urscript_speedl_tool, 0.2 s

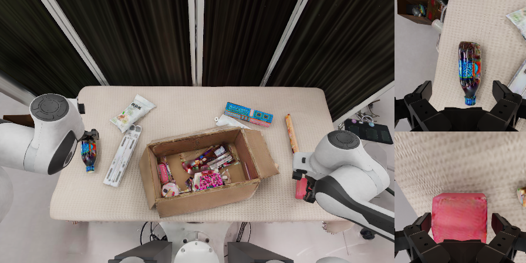R 420 813 119, 14 96 -23, 34 17 92, 85. L -427 695 264, -34 93 12, 92 31 23, 85. Camera 862, 0 92 40, 100 0 0

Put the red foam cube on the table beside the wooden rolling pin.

speedl(in_tool([0.000, -0.002, -0.056, 0.00, 0.00, 0.00]), a=5) # right
rq_move(1) # right
speedl(in_tool([0.000, 0.000, 0.000, 0.00, 0.00, 0.00]), a=5) # left
rq_move(0) # left
